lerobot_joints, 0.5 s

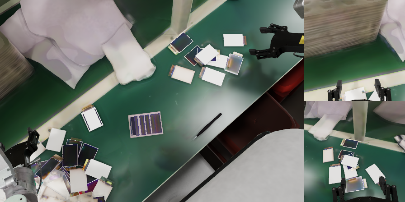R joints -53 24 55 -118 24 25 57, 258 -441 135, 75 29 -59, 36 -93 -1, 70. L joints 6 23 2 -125 -33 61 12, 463 226 120, 80 -13 -59, -17 -99 -1, 70. Camera 138 54 844, 24 -20 -95, -65 -76 0
{"right_j1.pos": -52.6, "right_j2.pos": 23.7, "right_j3.pos": 54.7, "right_j4.pos": -118.0, "right_j5.pos": 24.0, "right_j6.pos": 24.6, "right_j7.pos": 56.6, "right_grip.pos": 100, "left_j1.pos": 6.2, "left_j2.pos": 23.1, "left_j3.pos": 2.1, "left_j4.pos": -125.1, "left_j5.pos": -32.6, "left_j6.pos": 61.2, "left_j7.pos": 12.0, "left_grip.pos": 100}

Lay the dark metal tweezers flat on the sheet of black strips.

{"right_j1.pos": -55.3, "right_j2.pos": 25.4, "right_j3.pos": 51.1, "right_j4.pos": -121.0, "right_j5.pos": 21.0, "right_j6.pos": 20.6, "right_j7.pos": 59.8, "right_grip.pos": 100, "left_j1.pos": 6.2, "left_j2.pos": 23.1, "left_j3.pos": 2.1, "left_j4.pos": -125.1, "left_j5.pos": -32.6, "left_j6.pos": 61.2, "left_j7.pos": 12.0, "left_grip.pos": 100}
